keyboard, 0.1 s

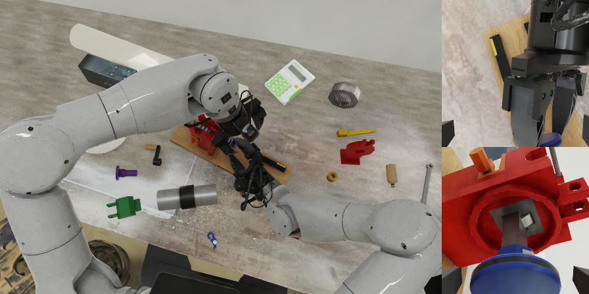R 48 862 356, -56 16 81, 18 -93 31, 71. L 66 730 332, 35 94 -2, -71 25 -66, 89. Camera 965, 0 92 39, 100 0 0

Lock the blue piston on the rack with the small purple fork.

R> d12 r6 s11 k1 q1 x1
